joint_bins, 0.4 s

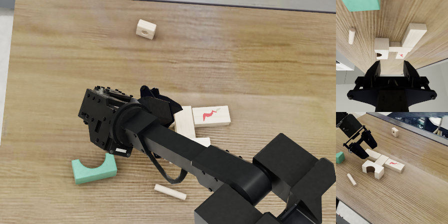R joints 39 18 24 -41 78 140, 262 84 66, 13 -72 -69, 99 16 3, 45. Camera -8 212 738, 39 -16 -90, -6 -99 15

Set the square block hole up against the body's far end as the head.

124 139 117 81 111 109 208
